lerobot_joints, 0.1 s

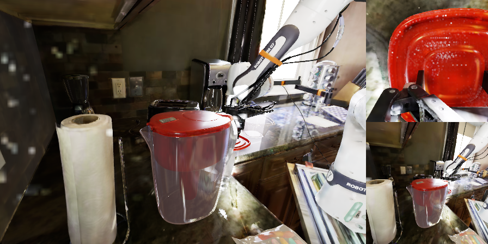R joints -11 -2 -13 -151 -1 149 10, 381 -175 21, -3 0 -100, 56 83 -1, 75. Camera 328 607 399, 33 -87 -36, -93 -37 3
{"j1.pos": -11.3, "j2.pos": -2.1, "j3.pos": -13.2, "j4.pos": -151.4, "j5.pos": -0.9, "j6.pos": 149.1, "j7.pos": 9.8, "grip.pos": 85}

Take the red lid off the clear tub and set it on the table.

{"j1.pos": -11.0, "j2.pos": -0.5, "j3.pos": -13.2, "j4.pos": -151.7, "j5.pos": 0.6, "j6.pos": 152.4, "j7.pos": 9.2, "grip.pos": 57}
